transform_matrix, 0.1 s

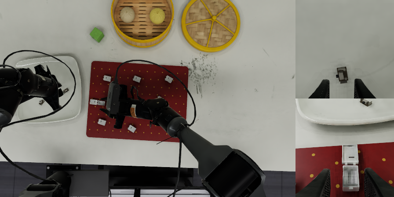R 274 153 33, 7 85 -51, 100 -9 0, 29. L 317 305 55, 0 0 -100, 89 46 0, 21. Camera 267 6 696, 5 0 -100, 3 -100 1
right matrix: 0.045 0.996 0.074 0.274 0.513 -0.087 0.854 0.153 0.857 0.000 -0.515 0.033; gripper: 0.029
left matrix: -0.455 0.890 0.002 0.317 0.890 0.455 0.002 0.305 0.001 0.002 -1.000 0.055; gripper: 0.021

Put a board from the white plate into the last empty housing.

right matrix: 0.048 0.996 0.080 0.277 0.512 -0.094 0.854 0.152 0.857 0.000 -0.515 0.024; gripper: 0.030
left matrix: -0.456 0.890 0.008 0.318 0.890 0.456 0.001 0.306 -0.003 0.008 -1.000 0.040
